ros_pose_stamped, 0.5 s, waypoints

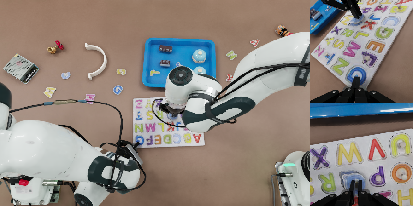R 224 -28 30, 0 0 -100, -8 -100 0, 9. L 90 133 22, 62 -36 -70, -74 -57 -36, 0. Camera -110 23 1043, 35 3 -93, 1 -100 -3
right_pose: {position: {x: 0.2236, y: -0.0280, z: 0.0297}, orientation: {x: -0.999, y: 0.041, z: 0.002, w: 0.000}}
right_gripper: {position: 0.0085}
left_pose: {position: {x: 0.0898, y: 0.1330, z: 0.0217}, orientation: {x: -0.796, y: 0.464, z: -0.388, w: 0.002}}
left_gripper: {position: 0.0004}

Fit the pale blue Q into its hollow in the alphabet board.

right_pose: {position: {x: 0.2287, y: -0.0184, z: 0.0189}, orientation: {x: -0.999, y: 0.039, z: 0.001, w: 0.000}}
right_gripper: {position: 0.0000}
left_pose: {position: {x: 0.0878, y: 0.1379, z: 0.0078}, orientation: {x: -0.797, y: 0.468, z: -0.382, w: 0.009}}
left_gripper: {position: 0.0002}
